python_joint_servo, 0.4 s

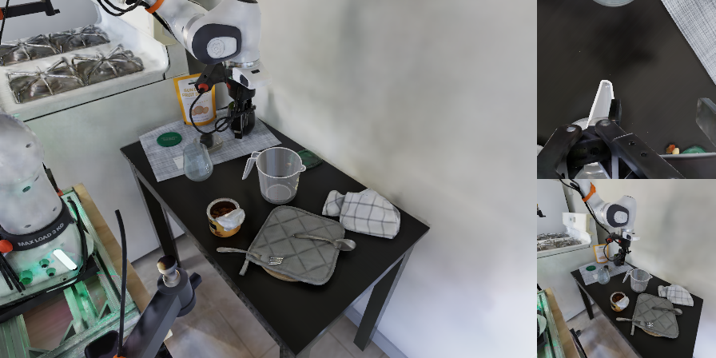R joints 17 10 -17 -129 10 137 40, 530 11 167, -3 7 -100, 74 68 2, 60. Camera 86 -670 691, 47 59 -66, 78 -63 -1
arm.servo_j([0.299, 0.179, -0.304, -2.250, 0.174, 2.389, 0.698])
arm.gripper.move(0.060)

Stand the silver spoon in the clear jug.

arm.servo_j([0.211, 0.202, -0.342, -2.192, 0.210, 2.285, 0.573])
